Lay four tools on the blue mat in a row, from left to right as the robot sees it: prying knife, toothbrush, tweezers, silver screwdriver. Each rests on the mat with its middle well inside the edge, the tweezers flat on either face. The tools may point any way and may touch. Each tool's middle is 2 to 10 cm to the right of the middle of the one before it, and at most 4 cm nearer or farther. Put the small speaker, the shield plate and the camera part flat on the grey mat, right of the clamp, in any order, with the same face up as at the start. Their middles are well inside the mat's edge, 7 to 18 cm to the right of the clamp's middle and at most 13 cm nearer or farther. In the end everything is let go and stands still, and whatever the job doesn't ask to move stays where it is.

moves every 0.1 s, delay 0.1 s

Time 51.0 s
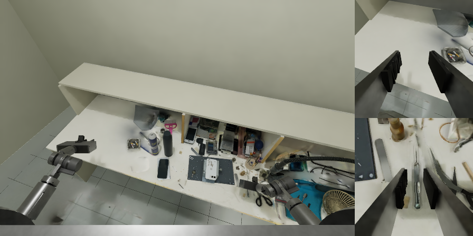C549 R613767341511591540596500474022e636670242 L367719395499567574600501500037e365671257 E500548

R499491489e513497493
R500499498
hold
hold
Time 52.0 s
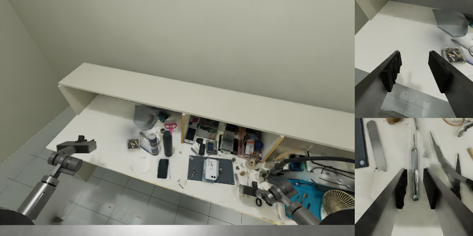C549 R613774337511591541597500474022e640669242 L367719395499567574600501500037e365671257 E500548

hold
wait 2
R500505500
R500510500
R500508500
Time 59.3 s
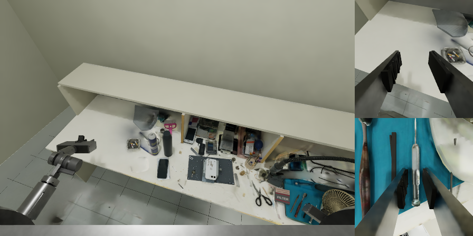C549 R692772299530591530572500430020e668650214 L367719395499567574600501500037e365671257 E500548

R500488500
R500492500
R500492500500500500526
R501488500500500500526
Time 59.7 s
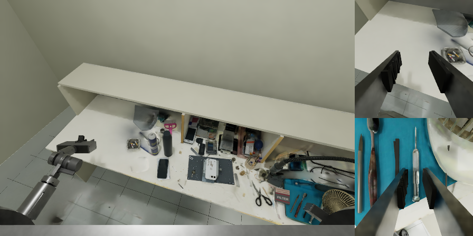C549 R692767299530591530572500430030e669649212 L367719395499567574600501500037e365671257 E500548

R501492500501501500505
R500498499
hold
hold
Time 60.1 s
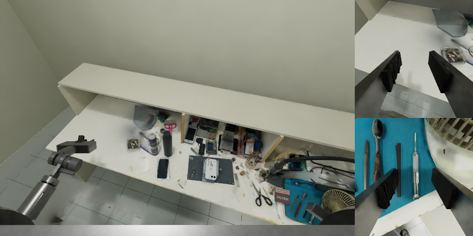C549 R692765299530590530571500430046e669647210 L367719395499567574600501500037e365671257 E500548

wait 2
R492498498499499501500e502498499
R471491491498499502500e501495492
R449483482497499503500e499492485
R438476475496499503500e498490481
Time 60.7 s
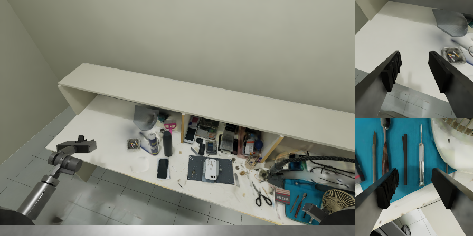C549 R683762296528592529572500430046e670646208 L367719395499567574600501500037e365671257 E500548

R438471472497500503500e498489480
R448472475498501503500e498490483
R468481482e499493489
R488494494e500497496
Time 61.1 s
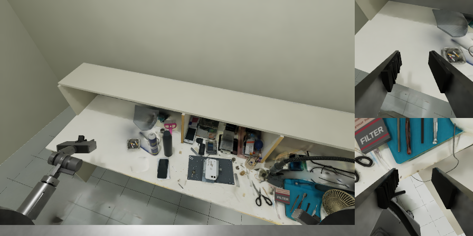C549 R659750286524594524571500430046e669642201 L367719395499567574600501500037e365671257 E500548

R498500499
hold
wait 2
L499509487497498499500e501500492
L496532451489494495500e503500471
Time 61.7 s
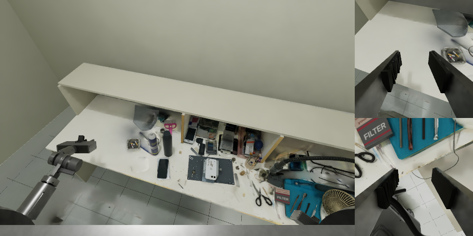C549 R657749285524594524571500430046e669641200 L367720394499568574600501501037e365670254 E500548

L492554405481488490500e504497445
L488563365474482488500e505490425
L485556342470478489500e506482417
L482542331469477491500e506473416
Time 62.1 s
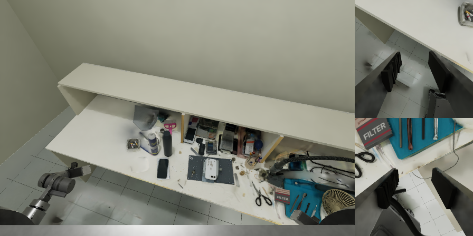C549 R657749285524594524571500430046e669641200 L362742347497588547597491524037e367667231 E500548

L483523345472479494500e505469427
L486508375477482497500e504471443
L492500425487489499500e503481467
L497499471495496500500e501492486
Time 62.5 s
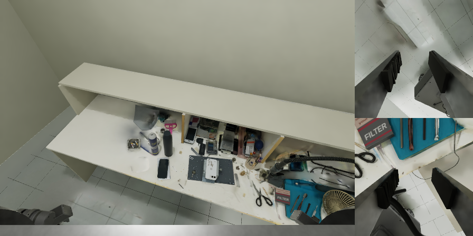C549 R657749285524594524571500430046e669641200 L355751288495599510584499554037e368656204 E500548

L500500495
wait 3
B501498494
B502496488
B502495483
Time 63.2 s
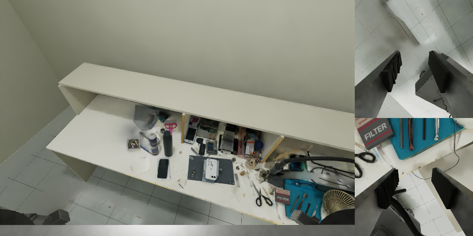C549 R658749284524594524571500430046e669641199 L355751284495600507583500555037e369654201 E500548

B502493480
B502493478
B501492477
B501492477
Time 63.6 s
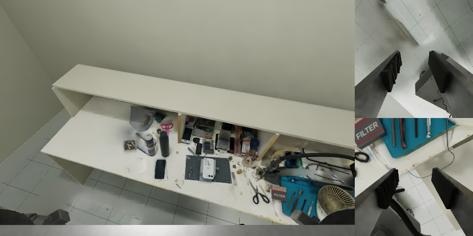C549 R658749284524594524571500430046e669641199 L355751285495600507584500555037e369654201 E500548

B501492477
B502492477
B502492477
B502491477
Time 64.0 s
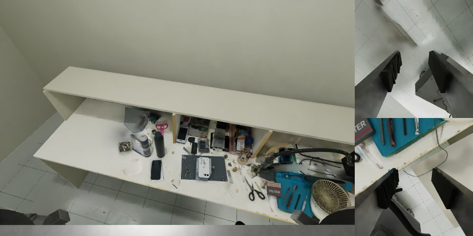C548 R656747290524594525572500431046e669639205 L354748286495600507583500556037e369652203 E500548

B502491477
B502491476
B502492476
B502492476
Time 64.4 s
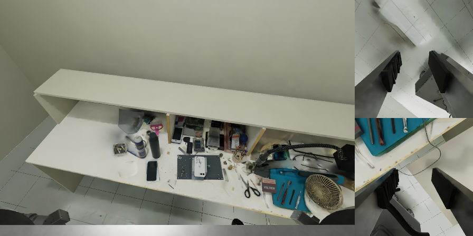C549 R657749289524594524572500430046e669641205 L354750286495600507583500556037e369654203 E500548

B502492476
B502492477
B502492477
B502492477
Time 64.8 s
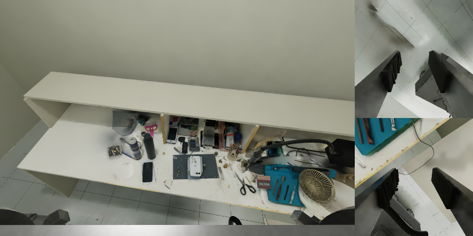C549 R659750288524594524572500430046e670642204 L356751286495600507583500556037e370655203 E500548

B502492477
B502491476
B502491476
B502491476
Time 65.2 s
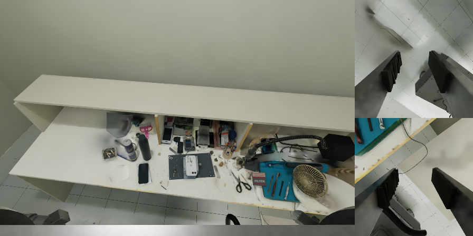C549 R658750284524594524572500430046e670642200 L356751283495600507583500556037e370655200 E500548

B502492476
B502492477
B502492477
B502492477
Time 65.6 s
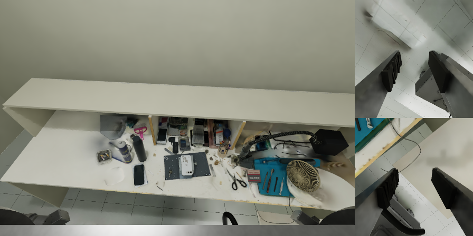C549 R657747288524594524572500430046e668639204 L354749287495600507583500556037e368652204 E500548

B502492476
B502492476
B502492476
B502492476
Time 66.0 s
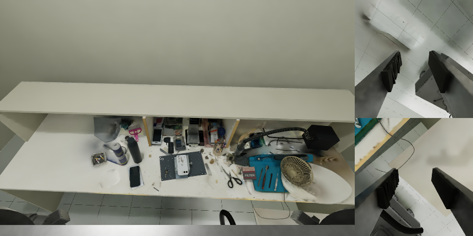C549 R656747289524594524572500430046e668639204 L354748287495600507583500556037e368652204 E500548

B502492477
B502492477
B502492477
B502492477
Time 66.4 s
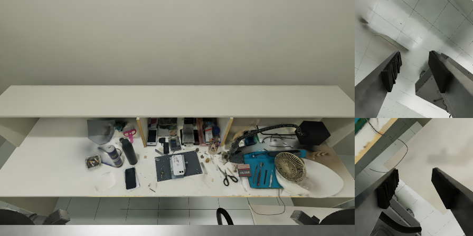C549 R657749286524594524571500430046e669641202 L355750285495600507583500555037e369654202 E500548

B502492476
B503492476
B503492476
B503492476
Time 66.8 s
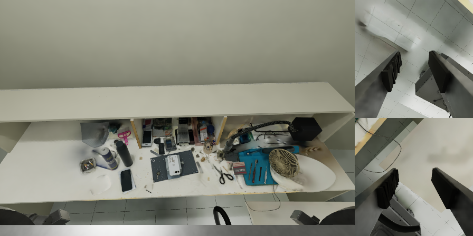C549 R658748286524594524572500430046e669640202 L355750285495600507583500556037e369654202 E500548

B502492476
B502492476
B502492477
B502492477
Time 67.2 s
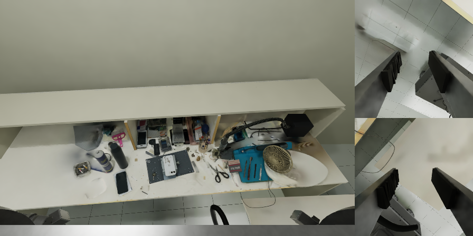C549 R661748289524594524572500430046e673640205 L359749286495600507583500556037e373653203 E500548

B503492477
B503492477
B503492476
B502492476
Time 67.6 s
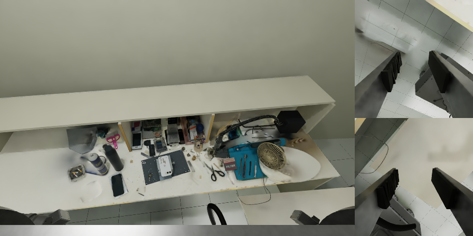C548 R655748288524594524572500430046e667640204 L353749286495600507583500556037e367653203 E500548

B502492476
B502492476
B502492477
B502492477
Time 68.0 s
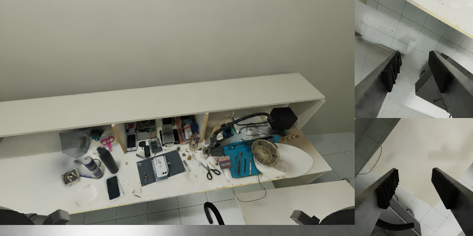C549 R657750285524594524571500430046e669642201 L355751284495600507583500555037e369655201 E500548

B503492477
B503493477
B503493476
B502493476
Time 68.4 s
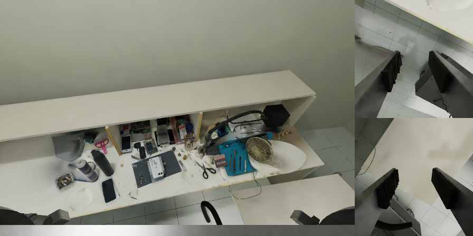C549 R653752286524594524571500430046e664644202 L350753286495600507583500555037e364657203 E500548

B502492476
B502492476
B502492477
B502492477
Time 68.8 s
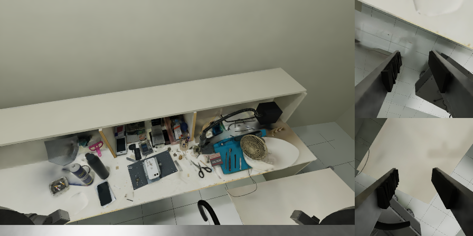C549 R659747288524594524572500430046e670639204 L356748286495600507583500556037e370652203 E500548

B502492477
B502492477
B502493477
B502493476
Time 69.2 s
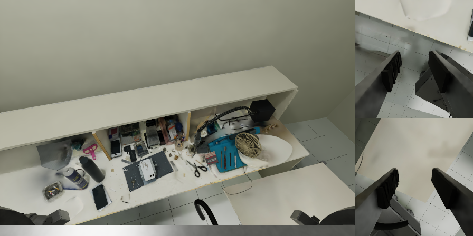C549 R659747288524594524572500430046e670639204 L356748286495600507583500556037e370652203 E500548

B502493476
B502492476
B502492476
B502492477
